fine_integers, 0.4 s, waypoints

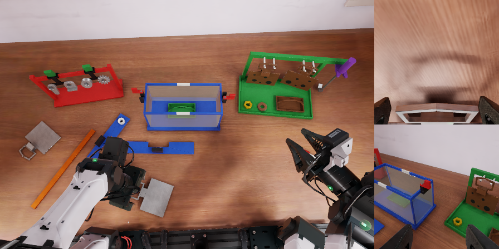R 233 -238 253, 85 48 -20, 49 -87 0, 43. L 151 185 21, -9 -21 -97, 94 -35 -1, 74. Camera 72 27 797, 35 -1 -94, -4 -100 0
23300,-23788,25312,-21430,-5684,-17463,4312,15092,18543,2094,24679,17098,-3019,7432

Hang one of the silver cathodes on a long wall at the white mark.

23300,-23788,25318,-21430,-5686,-17465,4428,15382,18456,2287,24706,17057,-3001,7039
